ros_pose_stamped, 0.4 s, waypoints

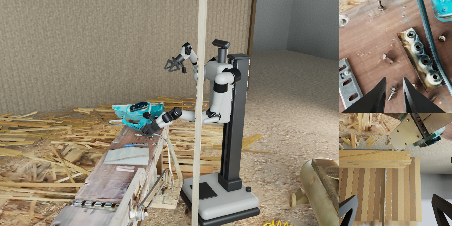R 282 -252 372, 80 0 -60, -1 100 -2, 89. L 547 82 40, 49 -54 -68, -79 -61 -8, 21. Camera 982 1775 818, -31 -89 -34, -94 33 0
right_pose: {position: {x: 0.2818, y: -0.2519, z: 0.3719}, orientation: {x: -0.007, y: 0.895, z: -0.005, w: 0.445}}
right_gripper: {position: 0.0894}
left_pose: {position: {x: 0.5469, y: 0.0824, z: 0.0400}, orientation: {x: 0.815, y: -0.419, z: 0.374, w: 0.142}}
left_gripper: {position: 0.0211}

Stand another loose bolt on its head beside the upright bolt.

left_pose: {position: {x: 0.5130, y: 0.0993, z: 0.0251}, orientation: {x: 0.825, y: -0.429, z: 0.345, w: 0.129}}
left_gripper: {position: 0.0222}
